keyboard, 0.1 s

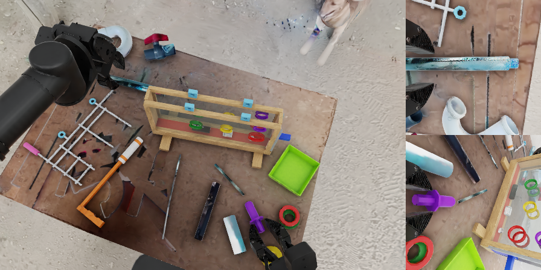R 138 822 112, -32 58 75, 92 0 40, 31. L -240 799 524, 8 96 26, 28 -28 92, 44. Camera 845, 0 92 39, 100 0 0

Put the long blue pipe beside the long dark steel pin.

R> d5 r7 s8 L> f4 w2 x10
